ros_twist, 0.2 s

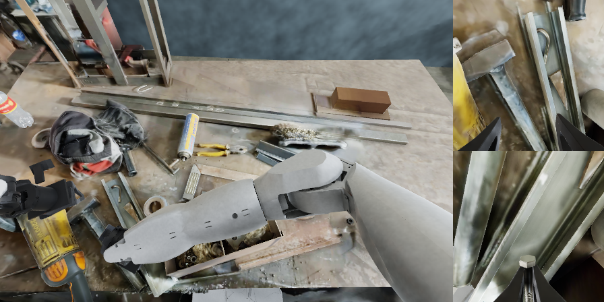R 261 315 73, 9 13 -99, 91 -42 3, 8. L 375 503 186, 27 -6 -96, 35 -92 16, 50. Base. Head 0 58. Camera 160 61 807, 53 0 -85, 0 -100 0

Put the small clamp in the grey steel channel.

right_twist: {linear: {x: 0.006, y: -0.009, z: -0.005}, angular: {x: -0.01, y: 0.00, z: -0.01}}
right_gripper: {position: 0.000}
left_twist: {linear: {x: 0.000, y: 0.000, z: 0.000}, angular: {x: 0.00, y: 0.00, z: 0.00}}
left_gripper: {position: 0.050}
cmd_vel: {linear: {x: 0.000, y: 0.000}, angular: {z: 0.00}}
head: {pan: 0.00, tilt: 0.00}
